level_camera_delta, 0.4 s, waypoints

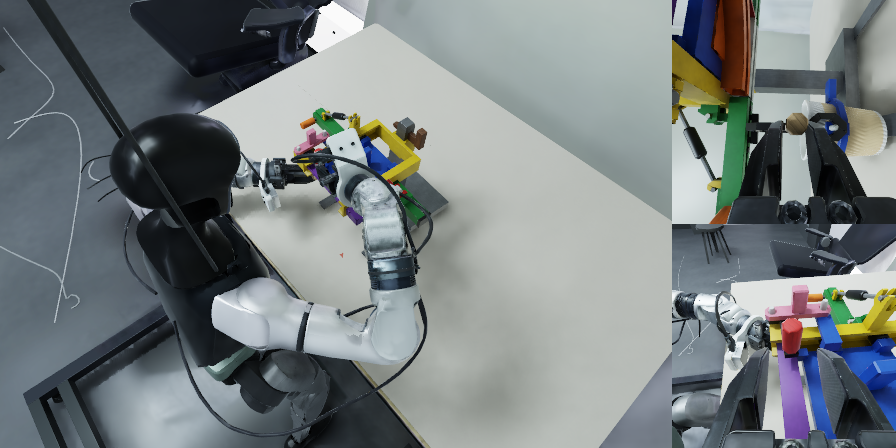R -13 562 466, -45 39 80, 87 -1 49, 32. L -47 711 560, 100 -2 -4, 2 100 -1, 15. Camera 824, 0 85 52, 100 0 0

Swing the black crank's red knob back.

R500500500500500500499 L495500508501498501495
